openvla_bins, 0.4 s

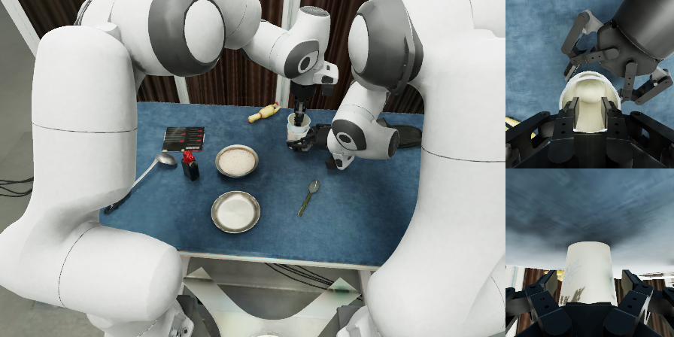R 147 -106 1007, -63 -14 77, -69 55 -47, 76. L 143 -155 952, 0 64 77, -15 76 -63, 27. Camera 746, 0 -64 -77

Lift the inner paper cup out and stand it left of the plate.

128 128 128 128 128 128 180 129 126 128 128 128 128 83
